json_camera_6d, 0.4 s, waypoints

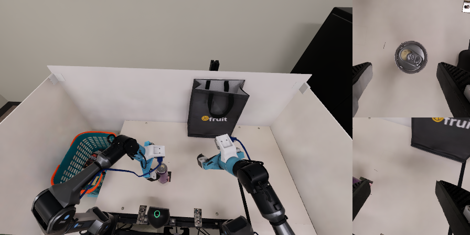R 159 158 651, -22 -1 98, 95 -23 21, 94. L -95 233 734, 39 56 73, 9 77 -63, 93. Camera 886, 1 -65 -76
{"right": {"position": [0.159, 0.158, 0.651], "rotation": [-0.217, -0.974, -0.063, 0.951, -0.226, 0.211], "gripper": 0.094}, "left": {"position": [-0.095, 0.233, 0.734], "rotation": [0.916, -0.314, -0.251, 0.092, 0.770, -0.631], "gripper": 0.093}}

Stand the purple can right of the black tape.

{"right": {"position": [0.046, 0.199, 0.692], "rotation": [-0.466, -0.884, -0.036, 0.809, -0.443, 0.386], "gripper": 0.094}, "left": {"position": [-0.186, 0.209, 0.714], "rotation": [0.780, -0.612, -0.132, 0.456, 0.700, -0.550], "gripper": 0.094}}
